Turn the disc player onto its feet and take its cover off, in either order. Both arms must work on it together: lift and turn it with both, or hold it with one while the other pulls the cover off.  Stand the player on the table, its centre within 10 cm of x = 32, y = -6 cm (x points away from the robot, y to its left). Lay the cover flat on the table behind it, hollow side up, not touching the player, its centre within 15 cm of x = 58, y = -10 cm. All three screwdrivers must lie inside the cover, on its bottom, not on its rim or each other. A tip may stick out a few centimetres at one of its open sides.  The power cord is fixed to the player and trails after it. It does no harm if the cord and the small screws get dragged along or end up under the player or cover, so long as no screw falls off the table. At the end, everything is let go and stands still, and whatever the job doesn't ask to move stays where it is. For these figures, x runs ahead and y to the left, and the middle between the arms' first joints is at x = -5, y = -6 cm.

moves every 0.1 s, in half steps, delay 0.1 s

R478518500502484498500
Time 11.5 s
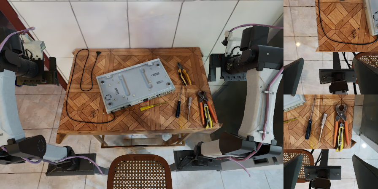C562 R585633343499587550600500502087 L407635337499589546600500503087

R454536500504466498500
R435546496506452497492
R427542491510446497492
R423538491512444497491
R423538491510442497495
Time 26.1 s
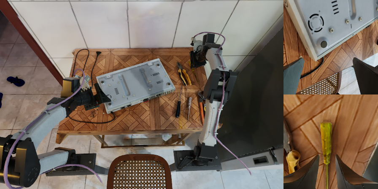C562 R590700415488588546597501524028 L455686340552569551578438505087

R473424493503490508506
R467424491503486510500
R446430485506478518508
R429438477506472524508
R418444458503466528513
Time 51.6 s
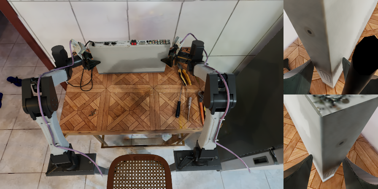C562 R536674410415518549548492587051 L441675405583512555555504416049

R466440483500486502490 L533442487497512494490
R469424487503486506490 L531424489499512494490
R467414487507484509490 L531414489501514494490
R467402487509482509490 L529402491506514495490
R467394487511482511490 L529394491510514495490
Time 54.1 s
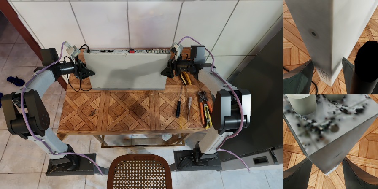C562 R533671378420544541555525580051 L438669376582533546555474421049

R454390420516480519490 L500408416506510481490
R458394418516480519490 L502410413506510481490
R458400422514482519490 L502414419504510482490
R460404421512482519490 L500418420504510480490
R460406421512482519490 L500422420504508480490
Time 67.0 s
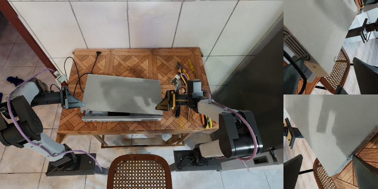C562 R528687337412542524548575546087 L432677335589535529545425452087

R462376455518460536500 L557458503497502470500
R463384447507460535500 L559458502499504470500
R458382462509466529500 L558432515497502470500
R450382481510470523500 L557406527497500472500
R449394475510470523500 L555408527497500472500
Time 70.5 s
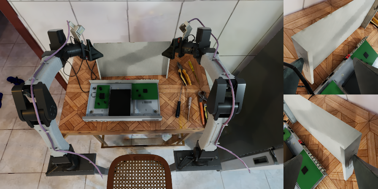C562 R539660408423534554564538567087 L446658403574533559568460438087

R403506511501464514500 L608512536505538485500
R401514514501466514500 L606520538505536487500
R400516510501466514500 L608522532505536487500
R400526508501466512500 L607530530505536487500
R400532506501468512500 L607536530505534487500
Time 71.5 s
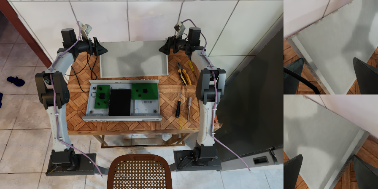C562 R538680432424531557565534568087 L446679427572531562569463438087

R397554476497470510500 L610558495501534490500
R399550470497468510500 L609554489503534490500
R398552462495468511500 L611558483501534490500
R397548458495468511500 L610552477501532490500
R399544453495468511500 L610546473501532490500
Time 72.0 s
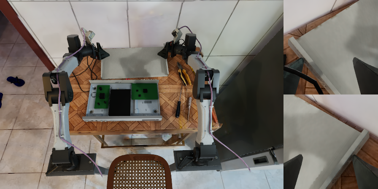C562 R538693436425531558566533568087 L446692431572531562569464438087

R399536450493468511500 L612538469499534490500
R398540446491468511500 L611544463495534490500
R400544443489468509500 L611548461495534490500
R400544441489468509500 L611544461497534490500
R400540441489468509500 L611542461497534490500
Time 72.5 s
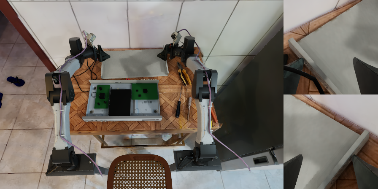C562 R538697437425530559566532568087 L446696432571530563570465438087

R400538441489468511500 L611540461495534490500
R400544441487468509500 L611544459495534490500
R400550439487468509500 L610548457493534491500
R400552437485468510500 L610554457493534491500
R400552437483468510500 L610552455491534491500
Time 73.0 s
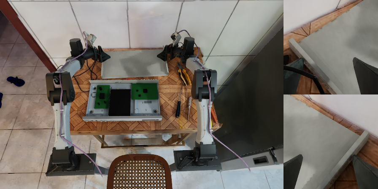C562 R538698438425528560566529569087 L446697433571529564570467437087

R399552435483468510500 L610552453489534491500
R399552435483468510500 L610552453489534491500
R399552433481468510500 L610550453489534491500
R401552433481468510500 L610550453489534491500
R401552433481468510500 L610552453489534491500
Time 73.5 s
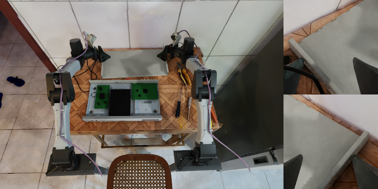C562 R538698438425527560566529569087 L446697433571528564570467437087

R401552433481468510500 L610552453489534491500
R399550433481468508500 L610552453489534491500
R427542447482478506500 L583542464491526493500
R452532460484486504500 L558532476492516497500
R452530460484486504500 L558532476492516497500
R475522474486494499500 L533524489494508501500
R501512486488502497500 L506514499496500502500
R501506490492502497500 L506512501
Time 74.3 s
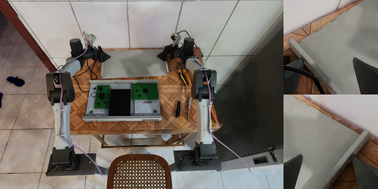C562 R538699437425530559566531568087 L446697433571529564570466437087

R516478482489506495500 L491490489490496505500
R535456470483510494500 L474466476485492508500
R537424448477516488500 L470432455481486512500
R540396436476522484500 L467394445484480518500
R545396447488522483495 L460392444492478521500
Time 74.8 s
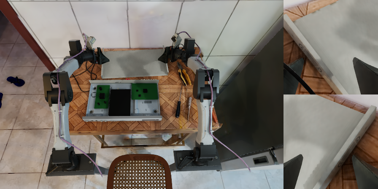C562 R541698428430545556571541557087 L443696423567544560574456449087

R547410463498520482495 L457414448496480522500
R549442467498518482500 L451452446492480521500
R558478474496518482492 L438486446490478521500
R563492484500516482492 L431498446494478523500
R565490490504514482495 L428494445496480522500
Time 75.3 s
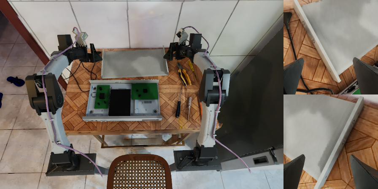C562 R549689423441552561581536547075 L434683410554554564584461463087

R565484490506514481492 L430488442498482524500
R563478490508512481492 L434486440500482524500
R560474492508510481495 L436490440498484524500
R560472492510510481492 L440498438498484522500
R559474490508510481493 L440502436496484522500
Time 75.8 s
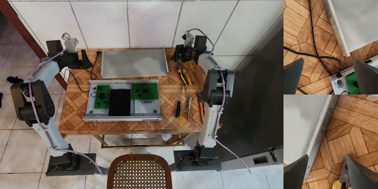C562 R561692423451557566587528540064 L421682396539562568592470475087

R559476488508510481500 L443506431496484522500
R559474490508510481493 L445504433496486522500
R559474488508510481493 L449506429494486523500
R557472488508510481495 L449510429494486523500
R557472488508510481493 L453516426492486523500
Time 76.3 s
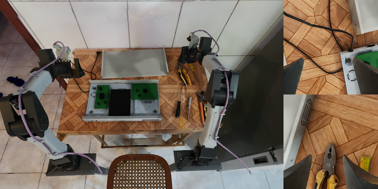C562 R571694421461561569592519534053 L411683381525568569597479486087

R555470487508510481493 L454518424492486523500
R555472487508510481500 L454520424492488521500
R555472485508510481493 L456522424490488521500
R553472485506508481493 L461522427490488521500
R549472483506508483500 L468522435492490519500
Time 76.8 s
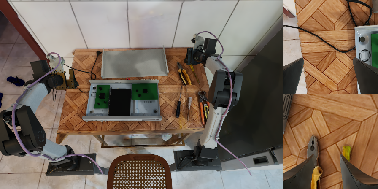C562 R580695420472563572595510529041 L404686365512573567599488496087

R541472484507506485500 L473520446492492517500
R533470485505504487500 L476518456493494515500
R527470487505504489500 L478516464493496513500
R525468488505504489500 L481514470493496511500
R519468488505502491500 L486508481495498511500
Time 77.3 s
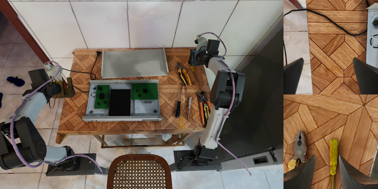C562 R586695419477565573597505526041 L401689355504576565600494501087

R517468488505502493495 L488510483495500509500
R515470489505502493495 L488510481495500509500
R517470488505502493500 L488512479495498509500
R517468488505502493500 L488510479495498509500
R517468488505502493500 L488510481495498509500
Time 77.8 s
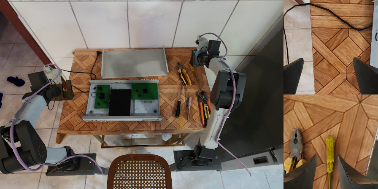C562 R588696418479565573597504525036 L400690352502577564600496502087

R515466490505502493500 L489508485495498507500
R511466491505502493500 L491506491495500507500
R509466491505500493500 L493506493497500506500
R509466491506500495500 L493506495497500506500
R507466491506500495500 L494504497496500504500
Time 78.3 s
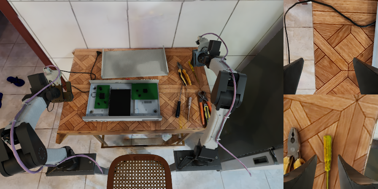C562 R589695418480565573597502524036 L399691350500577563600497504087

R508470495506500495500 L494504499
R504484496 L496502498
R502500496 L496502500
R500510496
R500508500
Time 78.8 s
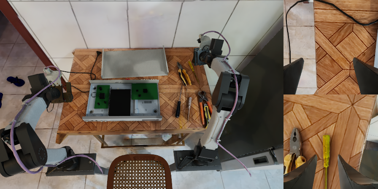C562 R589691417482564575597499524036 L399691350499578563600499504087

R500504500
R500504502
R500504502
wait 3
L500496504
L498496504
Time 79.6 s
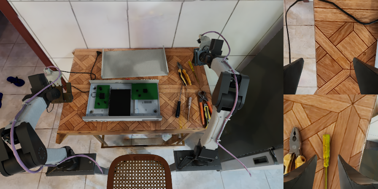C562 R589691417482564575597499524036 L399692350499578562600499503087

L500496504
hold
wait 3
L510492503499494488500
L521484506498488474500
L529476509497484464500
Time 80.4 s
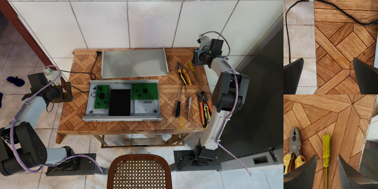C562 R590691417482564575597499524036 L399690350500579561600496506087

L535472511498480456500
L535470513497478452500
L536468515497476450500
L534466515495474450500
L534464515495474450500
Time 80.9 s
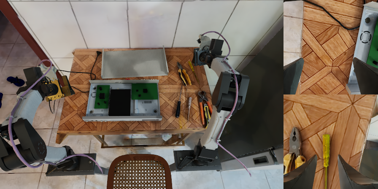C562 R590691417482564575597499524036 L404685352512581558594472520087

L530462517493474450500
L530462517493474450500
L526462518493472450500
L526462518491472449500
L522460518489472449500
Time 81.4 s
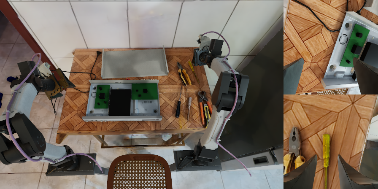C562 R590691417482564575597499524036 L408678355523579556578450538087

L520458520489472449500
L518458522489472449500
L516458523489472449500
L514458521487472449500
L510458521487472449500
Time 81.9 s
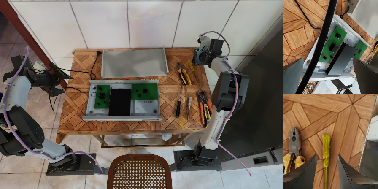C562 R590691417482564575597499524036 L409671359535576554554436555087

L508458523487472449500
L504458524485472449500
L506456524485472447500
L504452526485472447500
L506446524483472447500
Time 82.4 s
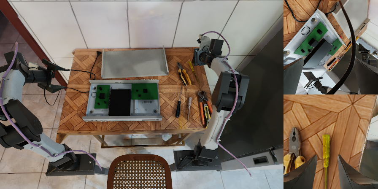C562 R590691417482564575597499524036 L408664364545571554524432569087

L506442525483472447500
L506442525483472447500
L506442525483472447500
L504444524481472446500
L500444522479472446500
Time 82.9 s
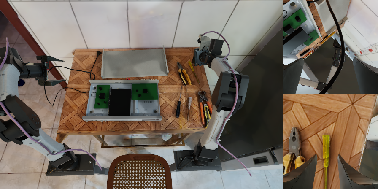C562 R590691417482564575597499524036 L409654369554564555493438578087

L496448522478472444500
L494452523478472444500
L490458521478474444500
L488464519477476444500
L491474513484482457500
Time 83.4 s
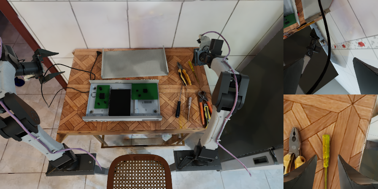C562 R590691417482564575597499524036 L406647373561555557463455582087

L497482506489490469500
L502486502496496480500
L500490500499498486500
L500492500499498488500
L500494500499500490500
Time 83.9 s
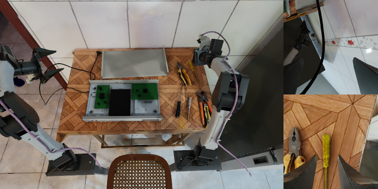C562 R590691417482564575597499524036 L406645374563552558456462581087

L500496500499500492500
hold
hold
hold
hold
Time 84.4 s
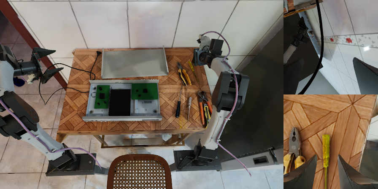C562 R590691417482564575597499524036 L406645374565549558455464582087

hold
hold
L494496503511494511500
L486492505520488522500
L486492497523484532500
L489486489520482536500
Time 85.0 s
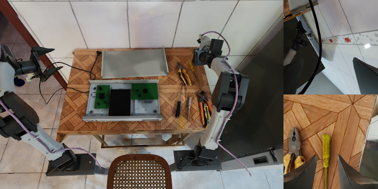C562 R590691417482564575597499524036 L403645377559548565455452576087

L485484489520482542500
L483494492518482544500
L479504492515482547500
L479508492515482549500
L479510492513486553500
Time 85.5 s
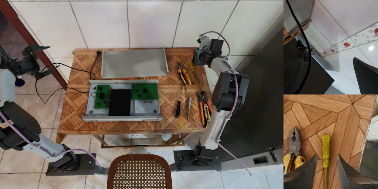C562 R590691417482564575597499524036 L399642377540549578464431562087

L481510492514488557500
L481512492512490561500
L483514492510492563500
L483516492508496564500
L481518494506496566500
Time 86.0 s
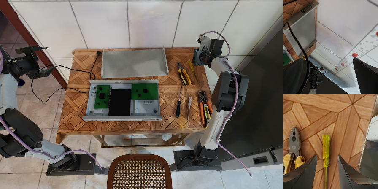C562 R590691417482564575597499524036 L395643377520552583484418555087

L479520494504498566500
L481520492503500568500
L479520490501502568500
L479520490499504568500
L479520490497506569500
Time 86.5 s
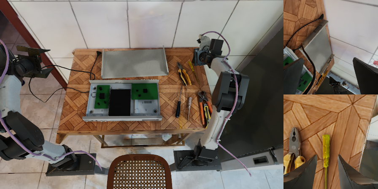C562 R590691417482564575597499524036 L392647378504555584514417554087

L481520490497506569500
L481522488494508567500
L481522486492510567500
L481522486492512567500
L481520486492514567500
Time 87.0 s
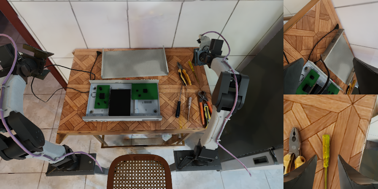C562 R590691417482564575597499524036 L390652378493557582545429554087

L482522484490516565500
L484520481488518563500
L486520481488518563500
L488520481488520563500
L490520479486522562500
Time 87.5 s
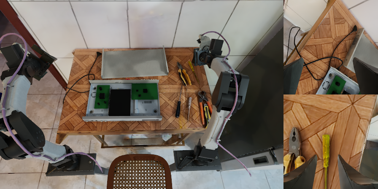C562 R590691417482564575597499524036 L388658378485559580572451549087

L490518479488522559500
L490508483492516547500
L492508481492516543500
L492506481490518545500
L496504480492516541500
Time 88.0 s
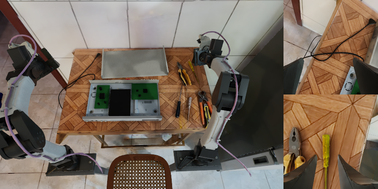C562 R590691417482564575597499524036 L387662376482560578587473541087

L498504480492518543500
L498504478492520545500
L496500480494516541500
L496496482495510531500
L495492486498504522500
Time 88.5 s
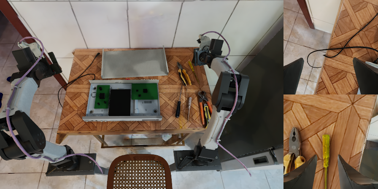C562 R590691417482564575597499524036 L387664375481561577595492530087

L497492486500502516500
L499490486501500514500
L499492488501498512500
L499490490503498510500
L497496494501498506500
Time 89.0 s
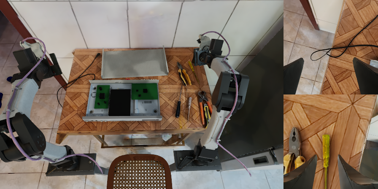C562 R590691417482564575597499524036 L387663374478559578596497529087

L498502496
hold
hold
hold
hold
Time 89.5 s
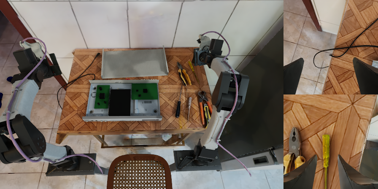C562 R590691417482564575597499524036 L386663373477559577595499530087

hold
hold
hold
hold
hold
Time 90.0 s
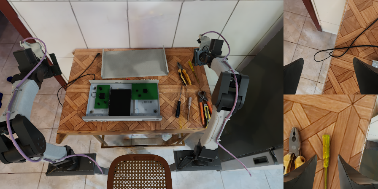C562 R590691417482564575597499524036 L386663373477559577595499530087

hold
hold
hold
hold
hold
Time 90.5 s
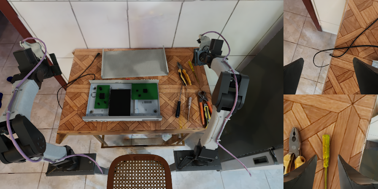C562 R590691417482564575597499524036 L386663373477559577595499530087

hold
hold
hold
hold
hold
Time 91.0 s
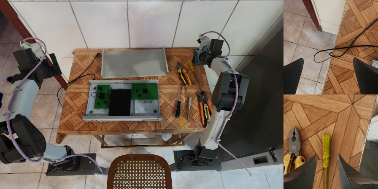C562 R590691417482564575597499524036 L386663373477559577595499530087

hold
hold
hold
hold
hold
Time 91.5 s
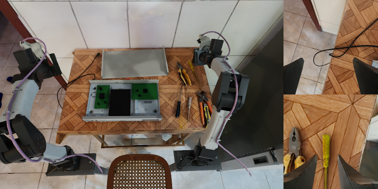C562 R590691417482564575597499524036 L386663373477559577595499530087

hold
hold
hold
hold
hold
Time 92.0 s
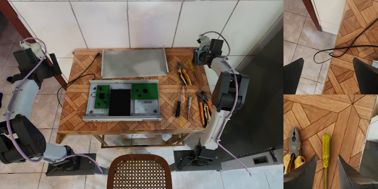C562 R590691417482564575597499524036 L386663373477559577595499530087

hold
hold
hold
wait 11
R496516502502502502500
R495532507504502504500
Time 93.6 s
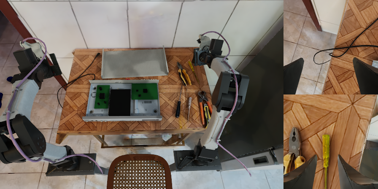C562 R590691418482562576597499524036 L386663373477559577595499530087

R490554503503502506500
R485580491497502508500
R484598483493502509500
R486602481491502507500
R486588481488502505500
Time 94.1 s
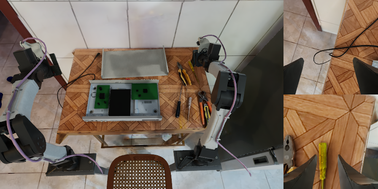C562 R590699421482556581597498523036 L386663373477559577595499530087

R488574481488500505500
R490550483492500503500
R489534485494500503500
R489528485494500503500
R490528485492500503500
